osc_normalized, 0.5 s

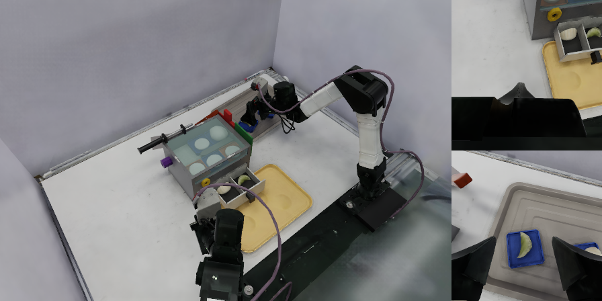R 514 -213 84, 89 29 -35, 32 -95 1, 88. L 166 241 166, 85 -18 -49, -20 -98 0, 0. Camera -154 415 903, 52 -39 -76, -61 -80 0

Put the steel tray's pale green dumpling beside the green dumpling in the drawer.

[-0.004, 0.000, -0.176, -0.007, -0.007, 0.054, -1.00, 0.000, 0.000, 0.000, 0.000, 0.000, 0.000, 1.00]
